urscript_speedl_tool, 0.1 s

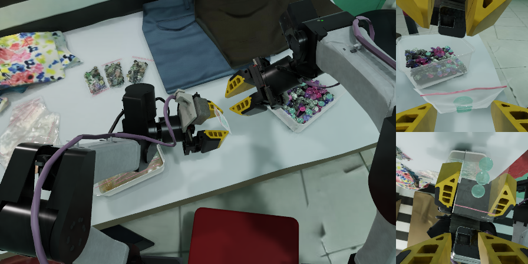R 3 554 330, -85 52 -12, 27 23 -94, 24. L -28 623 316, 95 25 20, 21 -2 -98, 48. Camera 745, -11 90 43, 99 12 0

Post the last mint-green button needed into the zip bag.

speedl(in_tool([0.069, 0.010, -0.038, -0.01, 0.34, -0.63]), a=5) # right
rq_move(192) # right
speedl(in_tool([0.000, 0.000, 0.000, 0.00, 0.00, 0.00]), a=5) # left
rq_move(136) # left
